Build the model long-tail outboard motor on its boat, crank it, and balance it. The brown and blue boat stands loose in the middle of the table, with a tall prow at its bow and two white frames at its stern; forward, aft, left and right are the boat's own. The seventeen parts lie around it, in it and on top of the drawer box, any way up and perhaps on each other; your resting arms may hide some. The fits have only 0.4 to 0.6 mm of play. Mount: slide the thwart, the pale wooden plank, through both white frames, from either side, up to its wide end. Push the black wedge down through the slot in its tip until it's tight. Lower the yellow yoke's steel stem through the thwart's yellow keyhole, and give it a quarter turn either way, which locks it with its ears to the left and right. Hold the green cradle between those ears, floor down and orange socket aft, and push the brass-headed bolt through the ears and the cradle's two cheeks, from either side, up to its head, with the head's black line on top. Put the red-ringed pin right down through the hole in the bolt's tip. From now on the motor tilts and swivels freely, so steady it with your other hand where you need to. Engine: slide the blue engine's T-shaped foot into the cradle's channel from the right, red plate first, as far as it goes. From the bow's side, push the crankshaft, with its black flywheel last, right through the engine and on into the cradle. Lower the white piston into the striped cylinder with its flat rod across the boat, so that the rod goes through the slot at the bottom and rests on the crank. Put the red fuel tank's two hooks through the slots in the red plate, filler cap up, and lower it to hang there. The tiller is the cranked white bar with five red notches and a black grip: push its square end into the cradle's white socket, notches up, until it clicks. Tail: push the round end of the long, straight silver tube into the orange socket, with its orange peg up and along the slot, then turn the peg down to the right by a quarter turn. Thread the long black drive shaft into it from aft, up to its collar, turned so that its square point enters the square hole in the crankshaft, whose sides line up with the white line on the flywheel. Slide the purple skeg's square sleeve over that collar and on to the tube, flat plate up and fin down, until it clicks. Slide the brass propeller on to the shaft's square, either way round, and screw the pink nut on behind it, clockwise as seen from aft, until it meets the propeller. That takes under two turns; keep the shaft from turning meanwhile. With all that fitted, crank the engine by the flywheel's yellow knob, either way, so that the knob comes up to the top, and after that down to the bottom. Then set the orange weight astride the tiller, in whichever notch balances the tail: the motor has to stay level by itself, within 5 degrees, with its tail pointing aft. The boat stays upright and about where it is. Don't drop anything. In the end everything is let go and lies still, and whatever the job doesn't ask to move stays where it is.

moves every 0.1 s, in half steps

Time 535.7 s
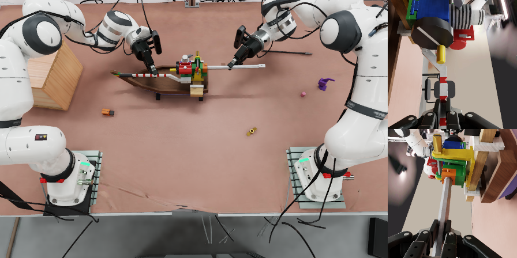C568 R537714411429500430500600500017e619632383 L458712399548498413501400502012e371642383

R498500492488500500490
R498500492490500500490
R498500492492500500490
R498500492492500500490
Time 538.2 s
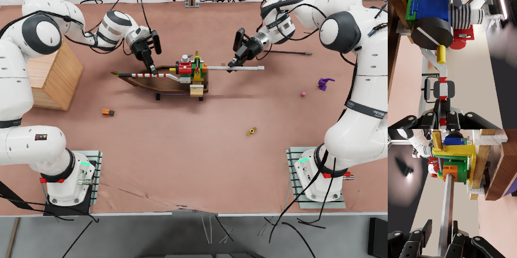C568 R537714409429495429499600493035e620633384 L458711399548498413500400503012e371642383

R500506506
R502504506
R508502510
R513500514
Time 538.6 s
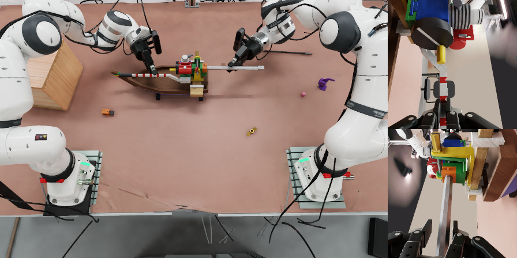C568 R537714410429496430499600495035e620633384 L458711399548498412500400503012e371642383

R519500519
R523500521
R531498527
R539494531
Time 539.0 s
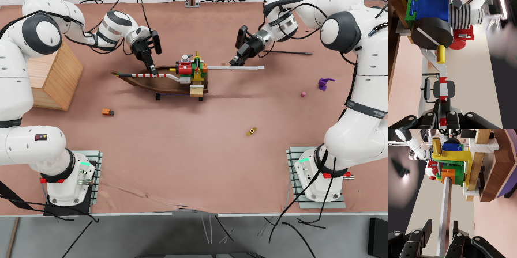C568 R539714413428498431500600497035e621633384 L458711399548498412500400503012e371642383

R547476540
R552462546494496502500
R554464554508498494500
R552472558523500485500
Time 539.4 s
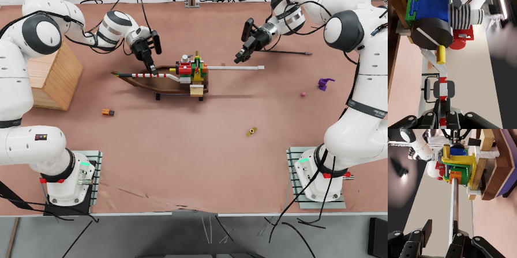C568 R546711420427501431500600501035e624632384 L458711399548498412500400503012e371642383

R556478558535500479500
R558478558543500475500
R564478556549500476500
R570480554551498476500
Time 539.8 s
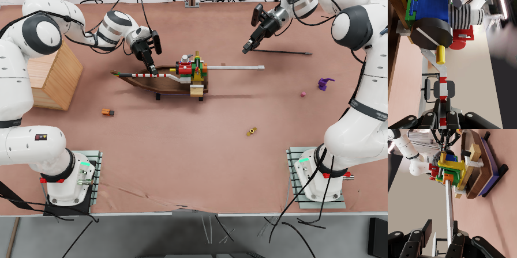C568 R555707430428524435512597523035e626625381 L458711399548498412500400503012e371642383

R576486551549496478500
R578492547549494478500
R557500530535494485500
R557506526533494485500
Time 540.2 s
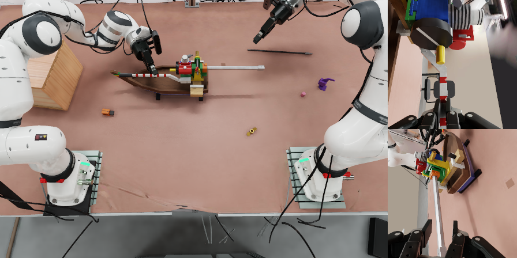C568 R567705439433547442521586546035e627618376 L458711399548498412500400503012e371642383

R561512528535492485500
R549514520528492487500
R555512522531492485500
R563514526535490483500
